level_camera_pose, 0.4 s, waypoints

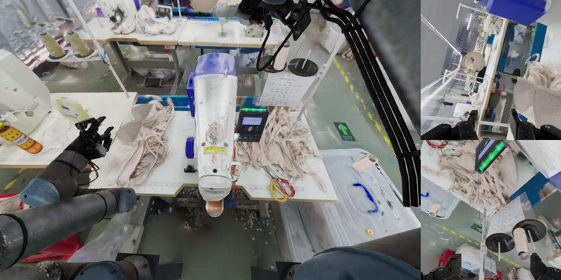R 194 196 507, 51 77 38, -60 0 80, 88. L -421 466 425, 8 19 98, 19 96 -20, 44. Camera 754, -3 81 59, 100 3 0
R548549377551577538440500580088 L395617356508519598519596480044

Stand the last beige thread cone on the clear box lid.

R565568421551577539440500580088
